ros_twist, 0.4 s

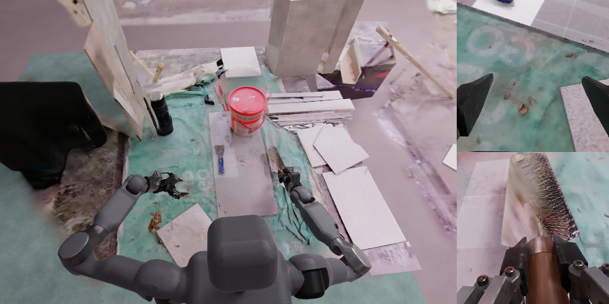R 625 -322 76, 80 10 -59, 12 -99 -1, 25. L 512 229 156, 28 -65 -71, -92 -39 0, 83. Camera -102 40 1422, 55 -4 -84, -6 -100 1

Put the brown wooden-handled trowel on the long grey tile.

right_twist: {linear: {x: -0.003, y: 0.062, z: 0.001}, angular: {x: 0.00, y: 0.00, z: 0.00}}
right_gripper: {position: 0.000}
left_twist: {linear: {x: 0.000, y: 0.000, z: 0.000}, angular: {x: 0.00, y: 0.00, z: 0.00}}
left_gripper: {position: 0.084}
